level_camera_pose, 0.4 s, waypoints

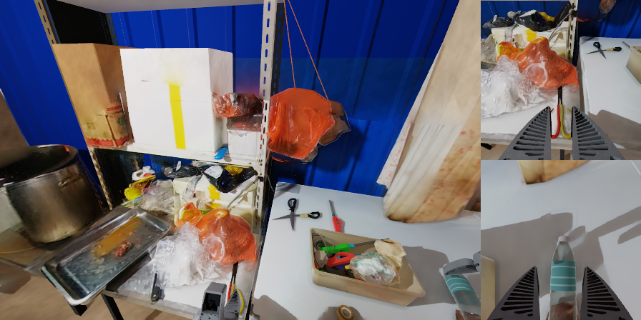R 701 580 375, 17 92 36, 89 1 -45, 85. L -33 592 332, 12 58 81, 99 -1 -15, 37. Base. Camera 662, 0 44 90, 100 -1 0
R675645344517592536589501455085 L492648333512558581599499485037 B500500500

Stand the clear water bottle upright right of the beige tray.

R677644345517593534589501454086 L492648333512558581599500485038
